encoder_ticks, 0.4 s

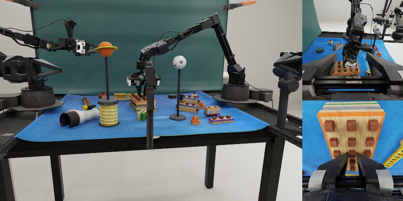R joints 3 29 -3 -17 63 -89, 34 3 70, 26 5 -96, -16 99 1, 13. L joints 0 -53 71 -2 -15 -1, -1 185 287, 0 -100 -5, -100 -1 4, 56. Camera -979 107 274, 96 -14 -22, -15 -99 0
2078,2373,2017,1854,2765,1035,13,2042,1443,2860,2022,1873,2041,56

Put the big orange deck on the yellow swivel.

2078,2382,2019,1853,2759,1038,0,2042,1443,2860,2022,1873,2041,56
